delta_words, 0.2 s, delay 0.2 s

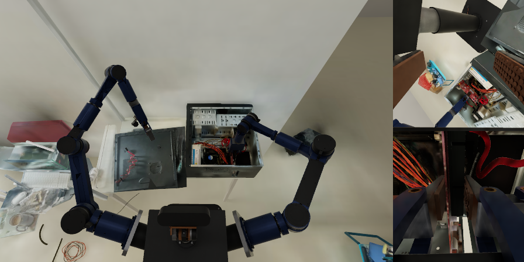R 227 1239 550, -1 100 0, 100 1 0, 17. L -230 882 482, 32 80 -51, -41 60 69, 74. Camera 1366, -1 86 50, 100 1 0

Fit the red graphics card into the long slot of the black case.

R down 4 near 1 tipaway 0 close 17 L right 2 down 3 near 1 tipaway 0 open 1
